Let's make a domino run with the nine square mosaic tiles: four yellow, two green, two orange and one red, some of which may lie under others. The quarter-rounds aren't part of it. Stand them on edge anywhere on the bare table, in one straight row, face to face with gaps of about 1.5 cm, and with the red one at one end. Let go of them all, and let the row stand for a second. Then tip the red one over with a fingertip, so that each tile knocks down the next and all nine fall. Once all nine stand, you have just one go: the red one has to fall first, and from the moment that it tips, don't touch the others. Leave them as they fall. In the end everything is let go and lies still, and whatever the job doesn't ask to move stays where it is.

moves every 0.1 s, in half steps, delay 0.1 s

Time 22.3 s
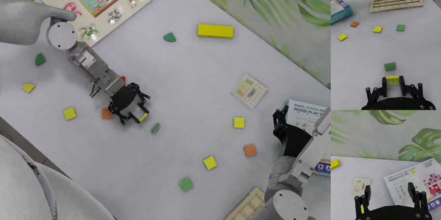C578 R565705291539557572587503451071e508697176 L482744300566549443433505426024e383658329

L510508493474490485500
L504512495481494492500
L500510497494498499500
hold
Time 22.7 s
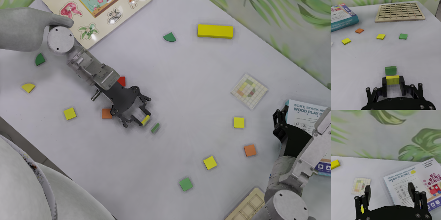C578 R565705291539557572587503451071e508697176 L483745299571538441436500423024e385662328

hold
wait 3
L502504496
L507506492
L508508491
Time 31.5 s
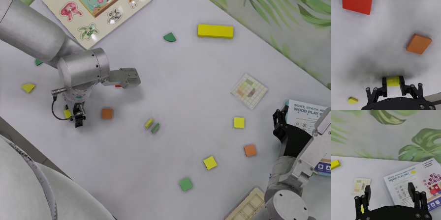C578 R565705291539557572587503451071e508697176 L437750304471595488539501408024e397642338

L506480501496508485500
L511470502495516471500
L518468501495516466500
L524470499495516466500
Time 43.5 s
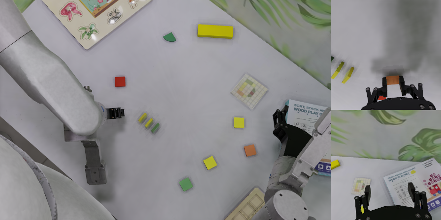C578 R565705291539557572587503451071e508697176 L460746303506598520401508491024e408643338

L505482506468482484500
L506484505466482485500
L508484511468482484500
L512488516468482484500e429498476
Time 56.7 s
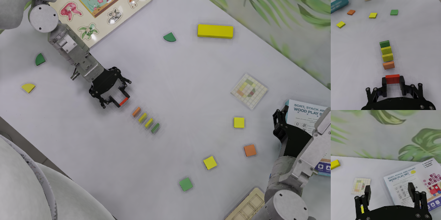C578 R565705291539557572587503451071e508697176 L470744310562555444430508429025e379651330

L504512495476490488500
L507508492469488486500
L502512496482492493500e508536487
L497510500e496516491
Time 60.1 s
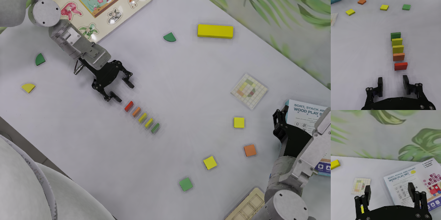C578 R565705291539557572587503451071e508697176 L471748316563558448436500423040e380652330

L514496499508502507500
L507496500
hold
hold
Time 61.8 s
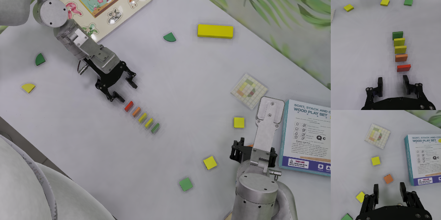C578 R542718279520586547597488481041e542677172 L473748316560563450436500424040e381651330

R460524477475484496500
R472516486482488496500
R470514490483488498500e531476534
R455526477474482499500e543462550
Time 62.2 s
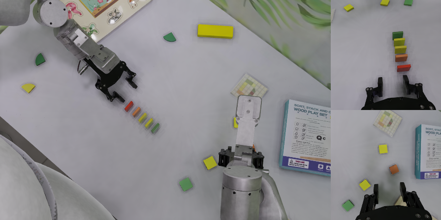C578 R535722275517592536599485491041e548673177 L473748316560563450436500424040e381651330

R476514488484488495500
R480512493484488495500
R454526479474482499500e555424579
R481510492484488495500
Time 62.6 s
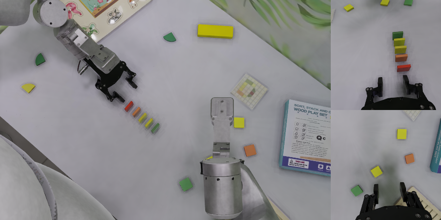C578 R525728270513597522599486504041e555666186 L473748316560563450436500424040e381651330

R486506498485488494500
R460526483476484498500
R474516492485486496500
R479512498486486495500e505466566
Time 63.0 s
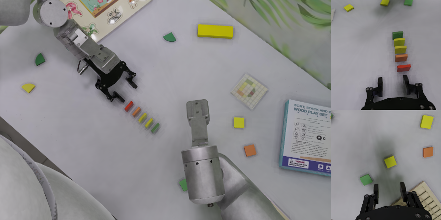C578 R519733266513599509598486516041e561656201 L473748316560563450436500424040e381651330

R468522487479486498500e499468576
R471520492483486498500
R479516496483486498500
R480518490479486498500e489472571
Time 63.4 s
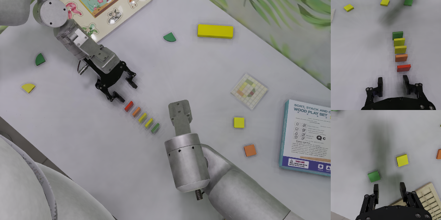C578 R513737263513599497596488526041e561651213 L473748316560563450436500424040e381651330

R485514496482486499500e487464572
R495504504490492497500
R497504502490492497500
R493510498484488499500
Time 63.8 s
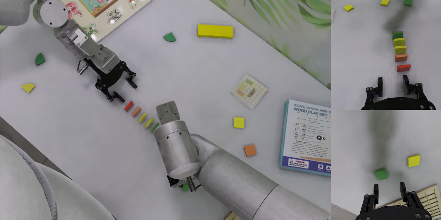C578 R510739262514598486593492535041e558646224 L473748316560563450436500424040e381651330

R493512498482488499500e475464564
R494508499486492498500e477456560
R505504506484486495500
R498508501476482498500
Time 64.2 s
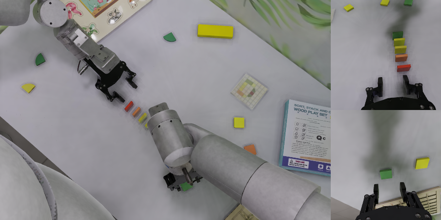C578 R508742260515596475591497542041e554641234 L473748316560563450436500424040e381651330

R502506506483486498500
R504500509495494496500
Re491484512
Re496486508
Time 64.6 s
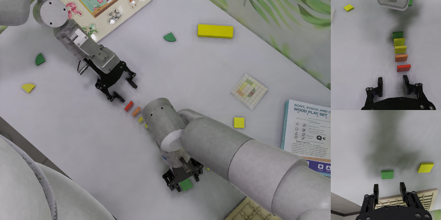C578 R508743260518593467587501549041e549637243 L473748316560563450436500424040e381651330

R504500502
hold
hold
hold
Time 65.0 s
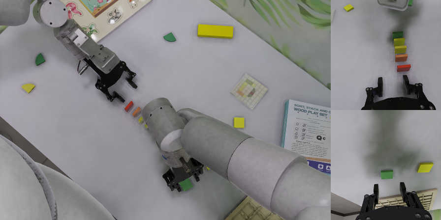C578 R508743260518593467587500549041e548636243 L473748316560563450436500424040e381651330

hold
R500506500
R499512498500504500500
R496514495
R498516494500506500500e488480517
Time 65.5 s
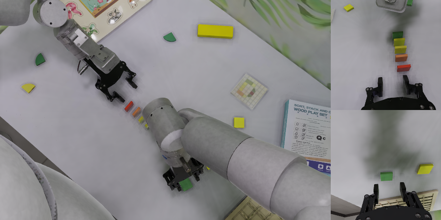C578 R508744261518593467588500548041e548637244 L473748316560563450436500424040e381651330

R499516496e482472523
R507510502
R501512502
R498516497
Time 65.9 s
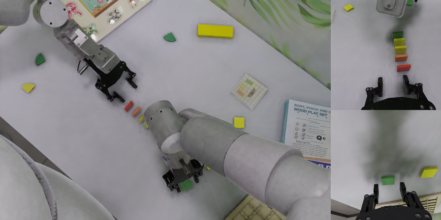C578 R508747260517593467589500546041e546634246 L473748316560563450436500424040e381651330

R496514495e488492514
R498512497e486488515
R505506504
R503506500
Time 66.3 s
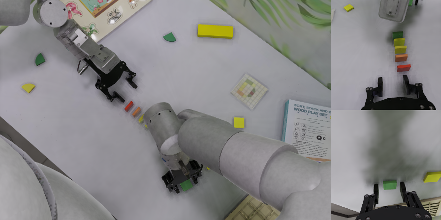C578 R508749260517593467589500546041e544634248 L473748316560563450436500424040e381651330

R499506498
R498506497
R499504498
R499504498
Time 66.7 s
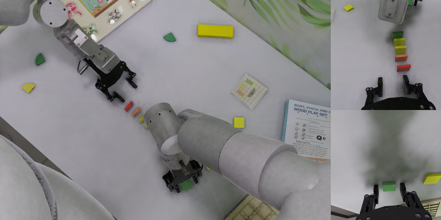C578 R508750260517593467589500546041e544635248 L473748316560563450436500424040e381651330

R499506498
R499506498
R500500500
hold
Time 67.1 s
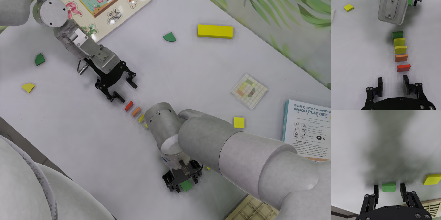C578 R508750260517593467589500546040e544635248 L473748316560563450436500424040e381651330

R500498500
R500496500
hold
R500498500500500500494
R499500498500500500494
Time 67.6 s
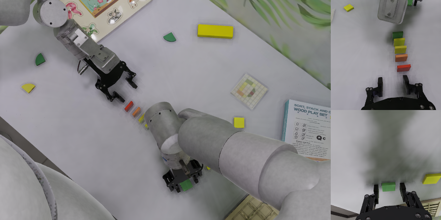C578 R508750260517593467589500546040e544634248 L473748316560563450436500424040e381651330

R499500498500500500488
R502500499500500500488
R502500499500500500488
R500500500500500500488
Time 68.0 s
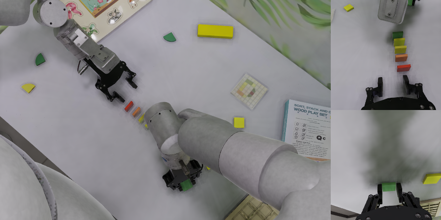C578 R508750260517593467589500545025e544634248 L473748316560563450436500424040e381651330

R500500500500500500488
R500500500500500500488
R500500500500500500494
R500500500500500500494
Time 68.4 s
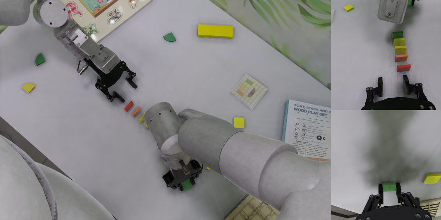C578 R508750260517593467589500546024e544634248 L473748316560563450436500424040e381651330

R500498500500500500494
R500494500500500500504
R500482503513496510500
R498472507526492521500
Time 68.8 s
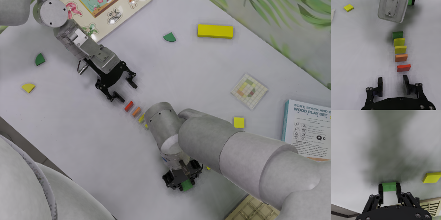C578 R508749260516594469588500547024e546633246 L473748316560563450436500424040e381651330

R496468508529496525500e564472419
R496470511529496525500e554470419
R498472521531494524500
R495476524529496525500
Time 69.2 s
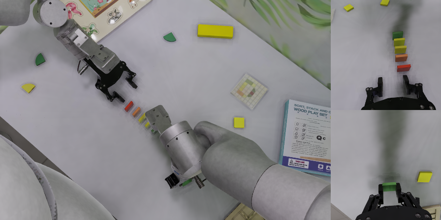C578 R507744263501599490585504553024e556630232 L473748316560563450436500424040e381651330

R492484526529496525500
R493488528529494525500
R492494526529494525500
R493496528528496524500
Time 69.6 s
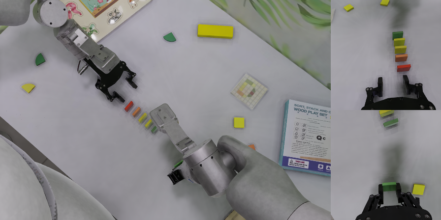C578 R504741270482598512581507559024e563629217 L473748316560563450436500424040e381651330

R492500526528496524500
R492504526529494525500e509532438
R492510523528494524500e505542441
R491512522526496525500
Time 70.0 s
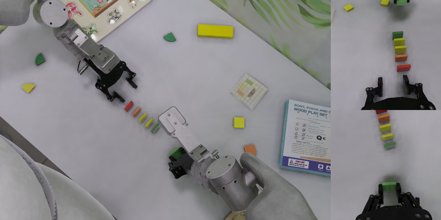C578 R502740277465588532575507565024e565632206 L473748316560563450436500424040e381651330

R487512522528494527500
R491516522526494525500
R492520519525494524500
R489520516523496520500e492550486
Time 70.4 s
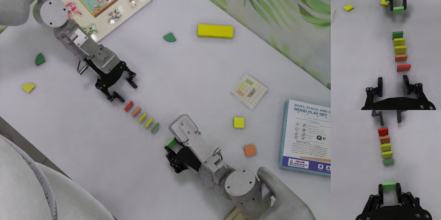C578 R499741283448571547571506571024e565639201 L473748316560563450436500424040e381651330

R490516510515496514500e492544489
R491514504514498515500
R493510508516498515500
R492514506515496514500
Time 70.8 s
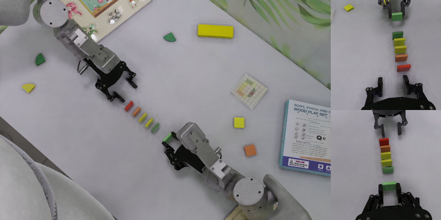C578 R498743286439557554568503573024e564647199 L473748316560563450436500424040e381651330

R492510506510496510500
R491510504516496515500
R490508507526494521500
R493516500515496514500
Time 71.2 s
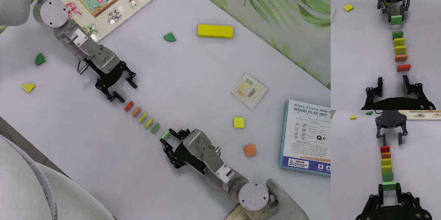C578 R496743288431543559565500576024e562653201 L473748316560563450436500424040e381651330

R493512498
R497502500
hold
hold
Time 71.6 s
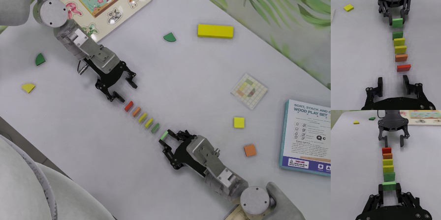C578 R496745288429538560564500577024e560657202 L473748316560563450436500424040e381651330

R495504504
R493508508
R490508510
R493506508
R498508504
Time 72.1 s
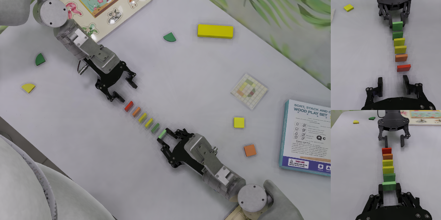C578 R494746289429538559564500577024e560658203 L473748316560563450436500424040e381651330

R500512503
R498508501
R498506501
R501504502
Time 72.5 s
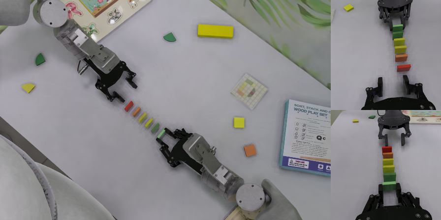C578 R494748289429538559564500577024e559659204 L473748316560563450436500424040e381651330

R501504502
R501506502
R500500500
R500500500
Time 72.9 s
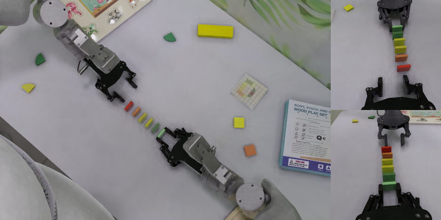C578 R494748289429537560564500577024e559660204 L473748316560563450436500424040e381651330

hold
hold
hold
R503500500500500500517
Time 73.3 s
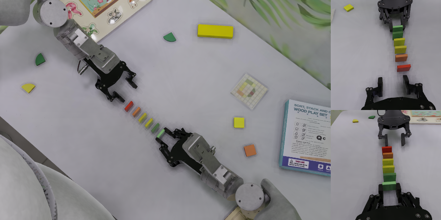C578 R494748289429537559564500577024e559659204 L473748316560563450436500424040e381651330

R504500499500500500517
R510494493499492486513
R514488489498484471500
R520478493499482466500
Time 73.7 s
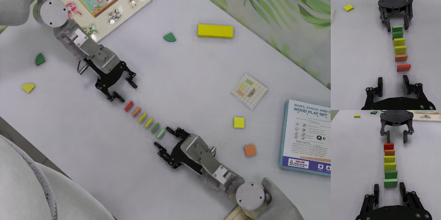C578 R494748288429543556561497579040e560657204 L473748316560563450436500424040e381651330

R521478492497482467500
R523480490497482467500
R524480489499480466500
R524482489499480466500
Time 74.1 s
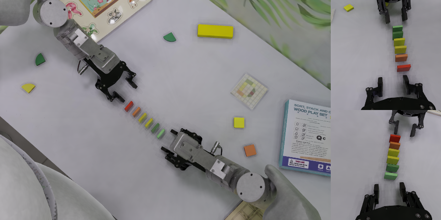C578 R498746285436561545547485587040e563647204 L473748316560563450436500424040e381651330

R524482489496480465500
R523484488496480465500e505468496
R523484490497480467500e505474496
R522488489499482468500
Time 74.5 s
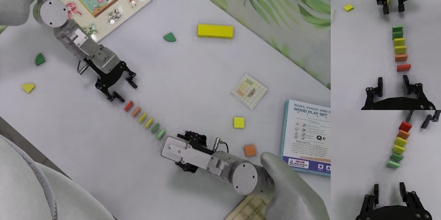C578 R504744282448578535529478593040e565639205 L473748316560563450436500424040e381651330

R522488489497482467500
R520490487496480465500
R522490489496478465500
R522492489497480467500e498482517
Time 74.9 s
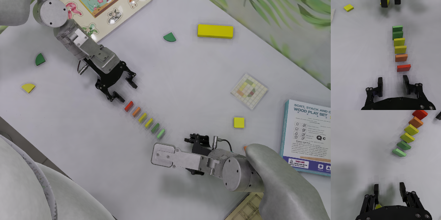C578 R509742279465590527511475596040e565633207 L473748316560563450436500424040e381651330

R522494489497480467500e498488517
R518496487496480468500
R520498487495480466500
R522500486496480465500
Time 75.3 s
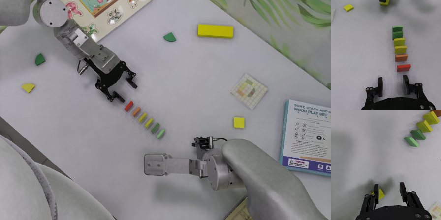C578 R515742276485597521491478597040e564629212 L473748316560563450436500424040e381651330

R520502487496478465500e491496534
R519506486495478466500e489504536
R512510486497482472500
R504510489497488482500
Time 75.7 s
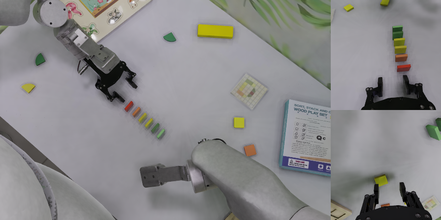C578 R520742274507598518473484595040e562628219 L473748316560563450436500424040e381651330

R504508492495490484500
R509510496496488481500e491514527
R508512497497486480500e489520526
R500512493498492487500
